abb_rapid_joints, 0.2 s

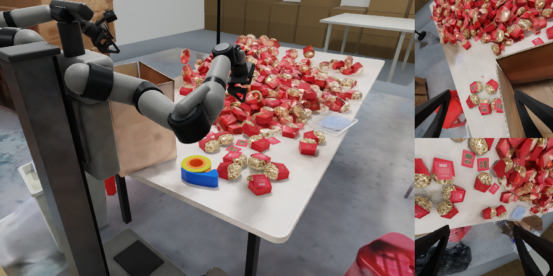R joints 25 89 66 -138 7 8 -82, 440 -300 308, 45 2 -89, 84 34 43, 89. L joints -136 109 -104 -142 83 54 7, 273 250 420, 79 0 -61, -31 -86 -40, 89. Camera -429 -899 705, 65 58 -49, 67 -74 0
T_ROB_R: MoveAbsJ [25.3,89.0,66.0,-137.5,7.3,8.1,-82.2], vmax, fine, tool0;
T_ROB_R: g_MoveTo 89.2;
T_ROB_L: MoveAbsJ [-136.3,108.7,-104.2,-142.3,83.4,53.7,7.2], vmax, fine, tool0;
T_ROB_L: g_MoveTo 88.8;

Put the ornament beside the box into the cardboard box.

T_ROB_R: MoveAbsJ [18.8,86.0,53.8,-136.3,4.5,12.3,-80.8], vmax, fine, tool0;
T_ROB_L: g_MoveTo 89.4;
